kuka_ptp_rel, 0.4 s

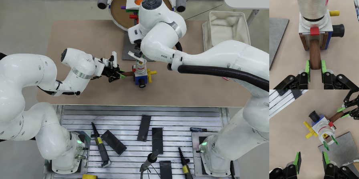R joints 49 -9 0 -111 -3 103 -98, 345 -32 262, 2 -2 -100, 51 86 -1, 47. L joints -63 -20 34 -158 -75 153 121, 351 109 70, 8 -74 -67, -99 -11 -1, 24. Camera -245 18 1165, 42 2 -91, 2 -100 -1

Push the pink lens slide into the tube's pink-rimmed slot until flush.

R: PTP_REL {A1 -1.36, A2 -3.28, A3 0.63, A4 -1.17, A5 -0.87, A6 -3.37, A7 15.83}
R: GRIP(47.7)
L: GRIP(0.0)
